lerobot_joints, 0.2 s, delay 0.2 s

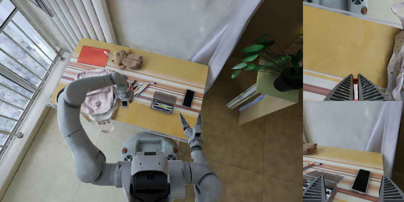R joints -128 3 9 -162 5 -16 6, 335 -265 198, 93 -1 -38, 0 -100 1, 119. L joints -66 26 147 -95 7 -30 -37, 468 158 70, 1 0 -100, 1 100 0, 9. Camera 52 2 1277, 33 -1 -94, -1 -100 1
{"right_j1.pos": -128.2, "right_j2.pos": 3.5, "right_j3.pos": 8.9, "right_j4.pos": -162.4, "right_j5.pos": 5.4, "right_j6.pos": -16.2, "right_j7.pos": 5.7, "right_grip.pos": 99, "left_j1.pos": -66.0, "left_j2.pos": 26.0, "left_j3.pos": 147.0, "left_j4.pos": -95.4, "left_j5.pos": 7.3, "left_j6.pos": -29.8, "left_j7.pos": -37.3, "left_grip.pos": 7}

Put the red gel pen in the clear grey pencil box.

{"right_j1.pos": -128.2, "right_j2.pos": 3.5, "right_j3.pos": 8.9, "right_j4.pos": -162.4, "right_j5.pos": 5.4, "right_j6.pos": -16.2, "right_j7.pos": 5.7, "right_grip.pos": 99, "left_j1.pos": -65.0, "left_j2.pos": 22.9, "left_j3.pos": 144.6, "left_j4.pos": -96.9, "left_j5.pos": -1.4, "left_j6.pos": -21.6, "left_j7.pos": -42.2, "left_grip.pos": 0}
